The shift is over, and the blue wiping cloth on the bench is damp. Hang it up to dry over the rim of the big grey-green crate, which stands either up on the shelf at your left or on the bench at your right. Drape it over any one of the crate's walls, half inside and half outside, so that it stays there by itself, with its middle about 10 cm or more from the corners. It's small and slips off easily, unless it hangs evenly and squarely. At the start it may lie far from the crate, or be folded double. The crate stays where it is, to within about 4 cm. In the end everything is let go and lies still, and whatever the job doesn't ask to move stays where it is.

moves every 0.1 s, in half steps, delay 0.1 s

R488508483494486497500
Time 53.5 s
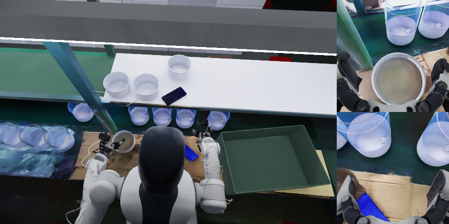C561 R561804387496556583600498506121e569798264 L411797372531524592595497469121e399772236

R478516464489474493500
R481518458487470490500
R479520456485470490500
R479520458487470490500
R479522458487468492500
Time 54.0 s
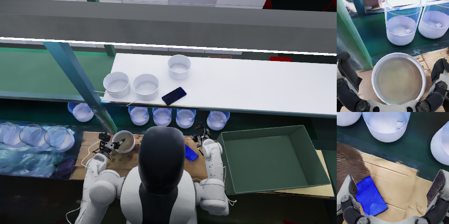C561 R554809378479566572594494533121e576796262 L411797372531524592595497469121e399772236

R479524456487468492500e560476493
R481526458487470490500e566470496
R476534451484468488500
R471538447485468490500
R484526466491482495500
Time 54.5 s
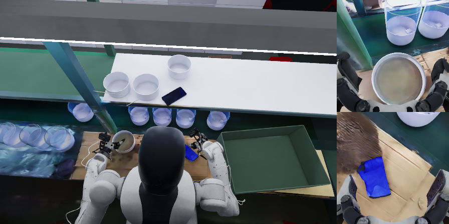C561 R546816366465576555580494559121e587791261 L411797372531524592595497469121e399772236

R486526469491484495500e544472497
R482530466491480493500e553466502
R486532465491480491500
R492518481496488497500
R494514485496492497500
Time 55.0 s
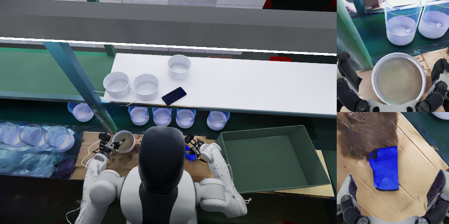C561 R542821359461580546571495570121e594786261 L411797372531524592595497469121e399772236

R494516483496490497500e531476508
R492516481496490497500e538472512
R500512486495492495500
R497510488496492497500
R497508492498494496500
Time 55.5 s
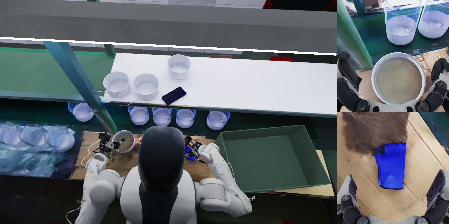C561 R540824355459582540566496575121e599783262 L411797372531524592595497469121e399772236

R497508492498494498500e519484510
R497508490498494498500e523480509
R503508492498496496500
R502504496
hold
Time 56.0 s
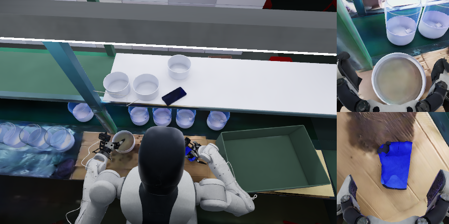C561 R539826353459583537563497578121e601781263 L411797372531524592595497469121e399772236

hold
R504502500
hold
hold
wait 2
R493528491498494498460
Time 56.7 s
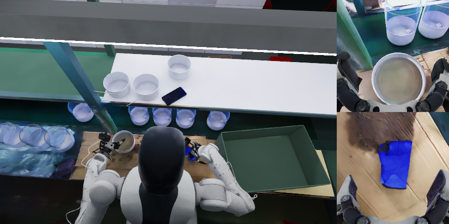C561 R539826353459584537563497578121e601781263 L411797372531524592595497469121e399772236

R487552479496490497460
R485554476494490497460
R484546482494494501460
R485540490496496502461
R487534492498496500476
